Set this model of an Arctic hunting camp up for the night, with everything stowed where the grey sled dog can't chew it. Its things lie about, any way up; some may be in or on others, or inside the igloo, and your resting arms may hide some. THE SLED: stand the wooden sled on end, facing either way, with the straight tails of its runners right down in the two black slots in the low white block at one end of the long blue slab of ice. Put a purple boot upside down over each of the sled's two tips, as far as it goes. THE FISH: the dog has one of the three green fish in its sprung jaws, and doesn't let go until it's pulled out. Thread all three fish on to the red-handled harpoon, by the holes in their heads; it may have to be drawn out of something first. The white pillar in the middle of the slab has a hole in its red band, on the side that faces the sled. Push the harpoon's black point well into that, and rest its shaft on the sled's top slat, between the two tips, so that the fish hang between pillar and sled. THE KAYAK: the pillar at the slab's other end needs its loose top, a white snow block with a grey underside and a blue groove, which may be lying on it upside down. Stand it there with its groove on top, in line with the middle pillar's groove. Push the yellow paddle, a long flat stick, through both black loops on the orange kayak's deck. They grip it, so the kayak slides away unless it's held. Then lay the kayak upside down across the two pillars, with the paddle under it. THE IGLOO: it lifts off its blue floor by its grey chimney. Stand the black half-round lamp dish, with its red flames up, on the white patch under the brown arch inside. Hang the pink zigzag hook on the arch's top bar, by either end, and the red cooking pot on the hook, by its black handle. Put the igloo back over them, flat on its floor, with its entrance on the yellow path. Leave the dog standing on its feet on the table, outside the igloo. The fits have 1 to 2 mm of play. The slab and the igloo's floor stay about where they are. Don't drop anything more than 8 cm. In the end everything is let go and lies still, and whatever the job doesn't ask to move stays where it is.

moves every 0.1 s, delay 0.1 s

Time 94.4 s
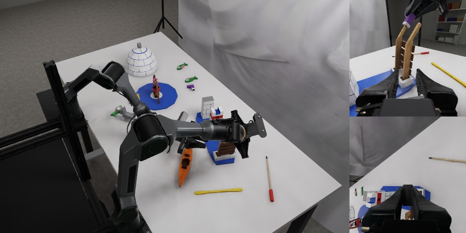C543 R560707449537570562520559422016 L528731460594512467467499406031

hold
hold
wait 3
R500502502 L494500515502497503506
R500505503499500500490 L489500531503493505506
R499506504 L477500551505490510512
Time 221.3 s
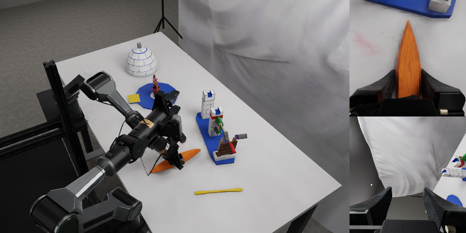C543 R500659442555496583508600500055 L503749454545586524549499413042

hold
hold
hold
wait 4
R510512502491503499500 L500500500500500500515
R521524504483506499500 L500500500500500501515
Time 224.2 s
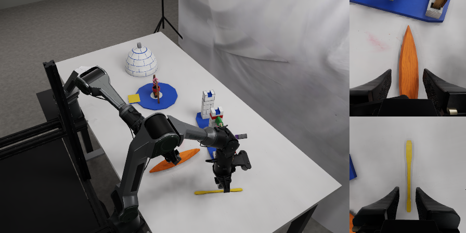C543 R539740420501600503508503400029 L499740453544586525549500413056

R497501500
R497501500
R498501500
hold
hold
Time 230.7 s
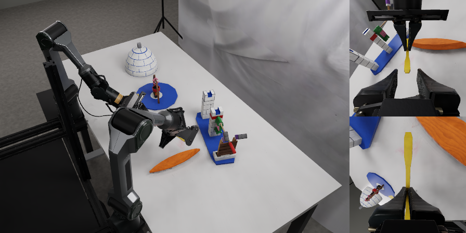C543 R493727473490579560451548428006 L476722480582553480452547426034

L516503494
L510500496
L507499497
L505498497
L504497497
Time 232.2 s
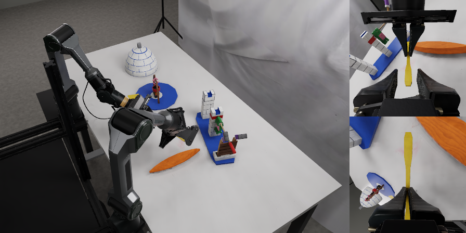C543 R493727473490579560451548428006 L479722478583552480452548427015

L500500500500500500486
L500500500500500500495
L500500500500500500495
L500500500500500500495
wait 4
R500500500500501500516
R500500500500501500516
R500500500500500500511
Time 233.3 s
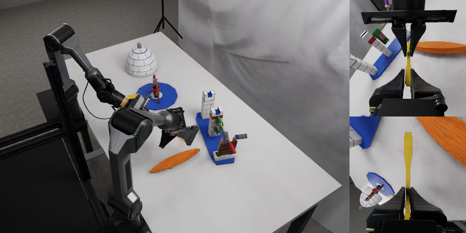C543 R493727473490579560451548428019 L479722478583552480452548427011

hold
R502491492
R503481484
R495478477496495498500
R486481472492489496500
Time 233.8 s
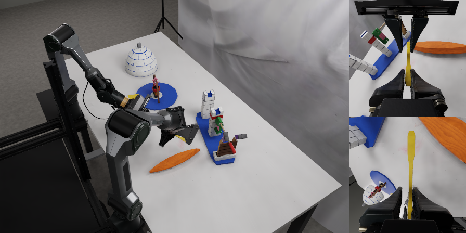C543 R492720470490579560453549427019 L479722478583552480452548427011

R477490470485482491514 L495493510501498500490
R473496469481477486514 L491485521502495500490
R479501468478476481521 L482477534502492500490
R488503466476478478515 L472476542502490502490
R502507468476481475508 L468480538500492503490
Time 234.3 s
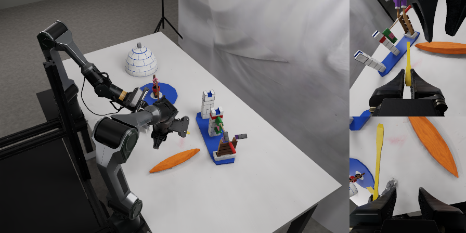C543 R483718459491592537484535408045 L476714487586549487459550423011

R512510471477483473500 L467485531499494504490
R520514477478484472500 L476494517499497504490
R525517483479484471500 L485501507499499503490
R526523490479483471500 L491505502
R526527495479481471500 L493505500
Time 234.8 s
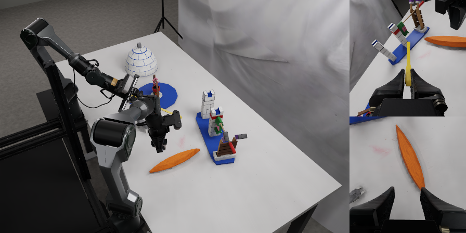C543 R488723451522597512516509402046 L470709495586550491464549421011

R522532500480478472500 L494504500
R519534505481476473500 L494504499
R513531509485477478500 L495504499
R509528511487478482500 L497503499
R506519508492485489500 L499501499
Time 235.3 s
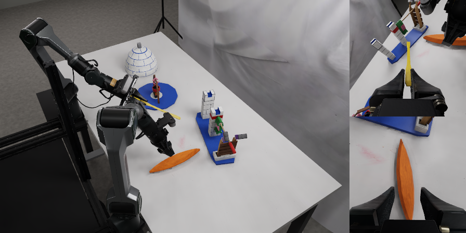C543 R493736454552586503544476414046 L468710495585552491462548421011

R505511502495492494500
R503506499497496497500
R503505498497498498500
R503505497497499498500
R503505497497499498500
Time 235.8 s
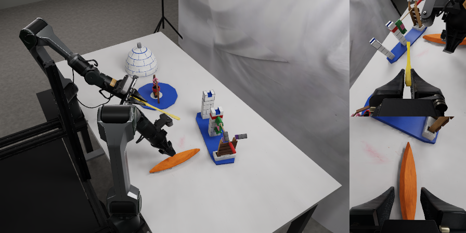C543 R494737455554584504547473416046 L468710495585552491462548421011

R502504497
R501502498
hold
hold
hold
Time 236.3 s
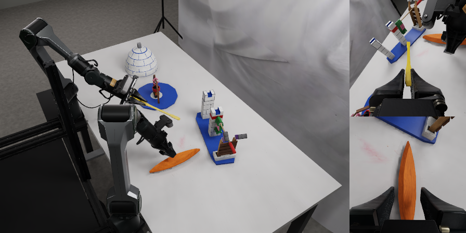C543 R494738454555584503548471417046 L468710495585552491462548421011

hold
R504509498
R506518497
R508523498
R510523500
R509518502
R507513502
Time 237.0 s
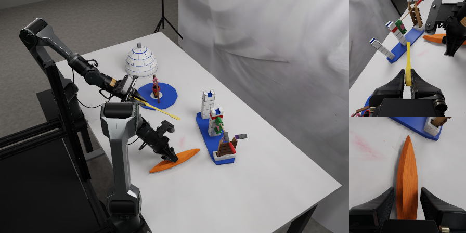C543 R497746453556583502548470418046 L468710495585552491462548421011

R504507501
R502504501
R501502500
hold
hold
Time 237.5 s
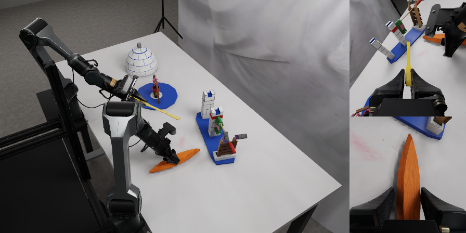C543 R498748453556583502548470417046 L468710495585552491462548421011

hold
hold
R500500500500500501483
R500500500500499500483
R500500501500499500488
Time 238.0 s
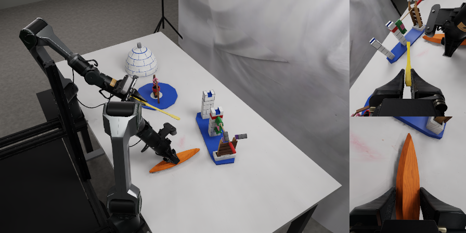C543 R498748453555583502548471417041 L468710495585552491462548421011

R500500500500500500489
R500500500500500500489
hold
R501485501501501501490
R501471502502503502490
R505457510509511508490 L501496497492496499490
R510449519515519512490 L502491494484492498490
R514442527522522517490 L504485492474486497490
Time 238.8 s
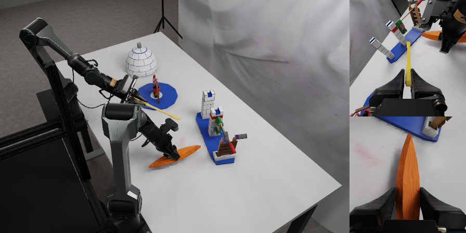C543 R500738456549587504542480411041 L468710494585552490464543417011

R514439531526522520490 L506479492468483495490
R514433534530519521490 L506477492464481495490
R513428537533516521490 L506477492462481495490
R516426538536512518490 L505477493461482495490
R519425538539509515490 L504477493461483495490
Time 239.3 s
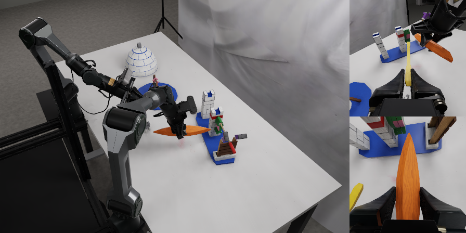C543 R507714470528592528513526404041 L470703490589543489487500401011

R528424535541509509490 L503477494461484495490
R535423533543509505490 L502477494461485496490
R539430524539510500490 L502477494460485496490
R539438517534511498490 L501477494460486496490
R525455511522507497490 L501478495460487497490
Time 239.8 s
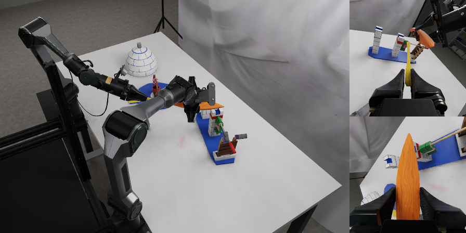C543 R521692479526571565495568427041 L470695487593533487507449414011

R512468507513504497490 L500478496460487497490
R503477505508501497490 L500479496460488497490
R501480504506500497490 L499479496460489497490
R501480504506500497490 L498479497460490497490
R501481503505500497490 L498479497460490497490
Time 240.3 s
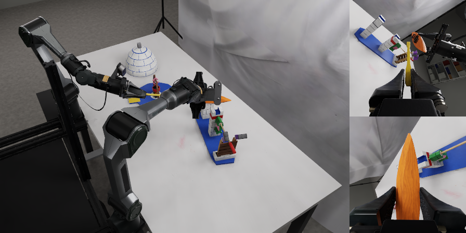C543 R524689481529566569493574433041 L470688484596524487516412456011

R501483503504500497490 L497480497459491497490
R501488502503500498490 L497480498459491498490
R501494502 L497481498459492498490
L497482499460492498490
L501484498465494498490
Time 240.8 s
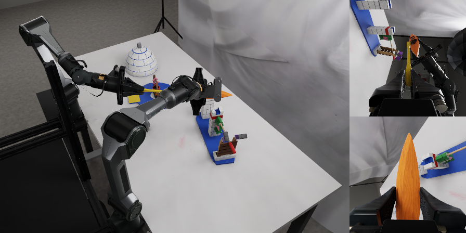C543 R524684481530563572494576436041 L469681482598515487517403518011

L505486497470495498490
L513489495481496498490
L519494492491498499490
L515498494
L509500498
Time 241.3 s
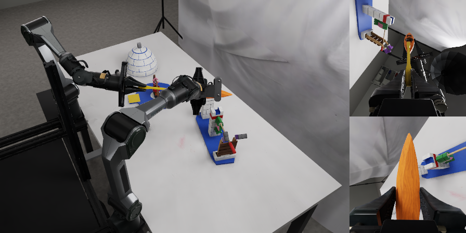C543 R524684481530562572495577436041 L473677480599511488515410540011

L504502499
L502503499
L502504499
L502504499
L501503500
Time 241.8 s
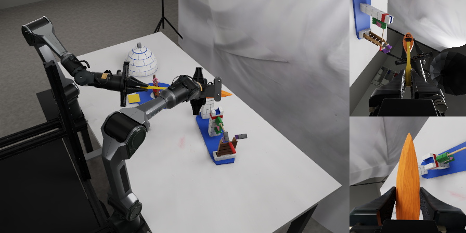C543 R524684481530562572495577436041 L474677479599511488515409540011

hold
hold
hold
L500501500500499499490
hold
hold
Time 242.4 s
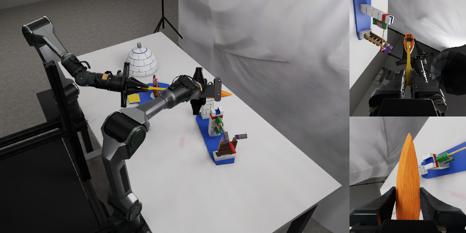C543 R524684481530562572495577436041 L474677480599510489514409540011

hold
L501501499
L504502498
L507501497
L508500497
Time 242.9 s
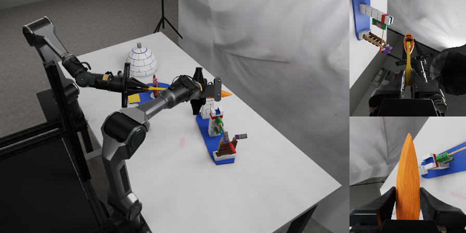C543 R524684481530562572495577436041 L475678479599511488515409539011

L509497499
L509496500
L509497500
L509498499
L509499499
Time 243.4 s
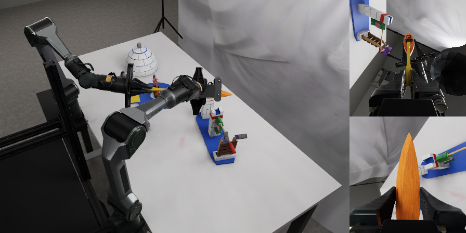C543 R524684481530562572495577436041 L478678479599510489513409539011

L510500499
L510500499500499501490
L510500499
L507500500
L504500501
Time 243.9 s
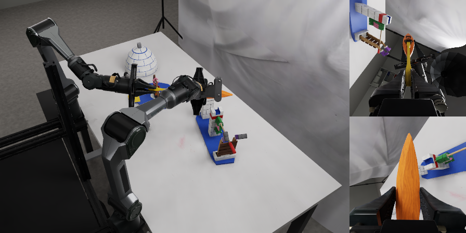C543 R525684481531562572494577436041 L481678479599510490513409539011

L503500501
L503500501
L502500501
L502500501
hold
hold
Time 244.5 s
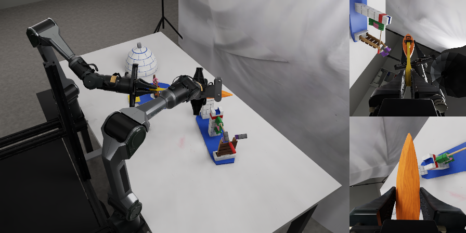C543 R525684481531562572494577436041 L481678479599510490513409539011

hold
hold
hold
L507502501
L513503501
L518503502
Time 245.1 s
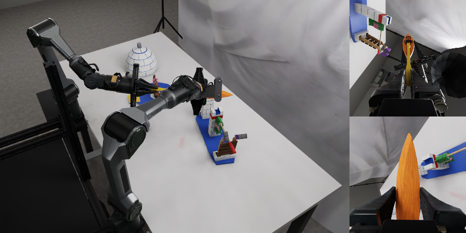C543 R525684481531562572494577436041 L483679479599511490514409538011

L519503502
L518503502
L517503501
L513503501
L510502501
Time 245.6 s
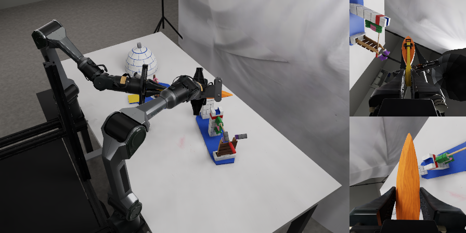C543 R525684481531562572494577436041 L491680480599511491514409538011

L508501500
L508501500
L508501501
L508501500
L508501500
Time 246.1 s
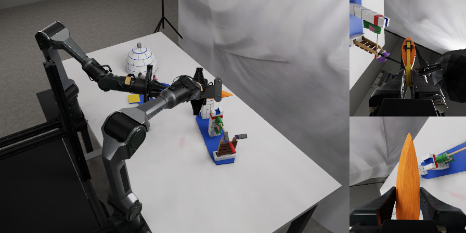C543 R525684481531562572494577436041 L494681480599511490514409538011

L508501500
L505501500
L502500500
hold
hold
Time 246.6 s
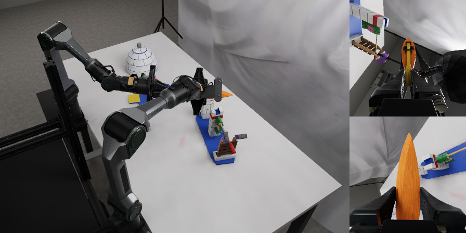C543 R525684481531562572494577436041 L496681480599511490514409538011

hold
L500500500499500499514
L500500500499500499509
L500500500499500499505
hold
L499498499
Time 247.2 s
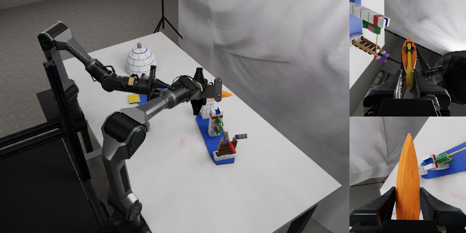C543 R525684481531562572494577436041 L497681481599511490514409540020

hold
hold
L499501503501500500500
L498503506
L498503505
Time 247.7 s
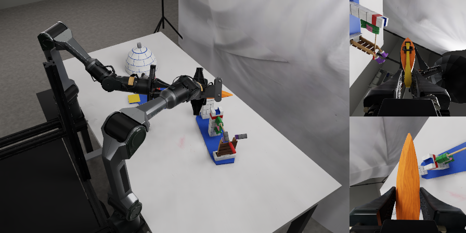C543 R525684481531562572494577436041 L497681481599510490513409539019

L498502504
L499500502
L499499502
L499499502
L499499502
L499499502
L499498501
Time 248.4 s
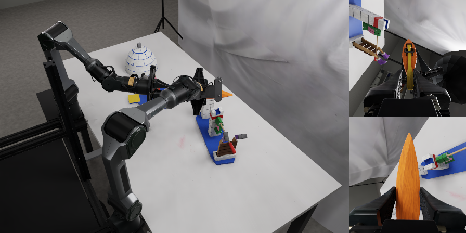C543 R525684481531562572494577436041 L496682482599511490514409539019

L499498500
L499498500
hold
hold
hold
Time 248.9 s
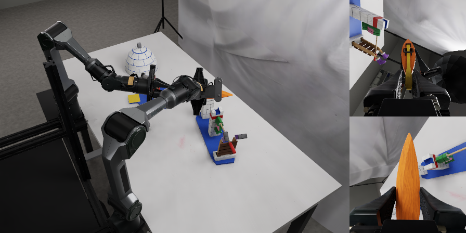C543 R525684481531562572494577436041 L496682482599510490513409539019

hold
L500500500501500501486
L500501500501500501486
L500501500501500501495
L500501500500500501495
L500501500500500501495
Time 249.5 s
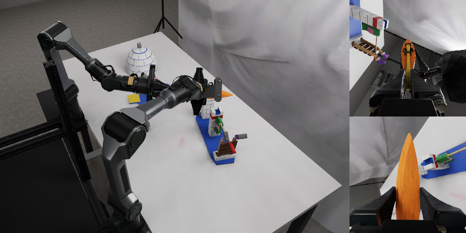C543 R525684481531563572494577436041 L496682482599510490513409538011

hold
hold
L506501500
L511502500
L516503502
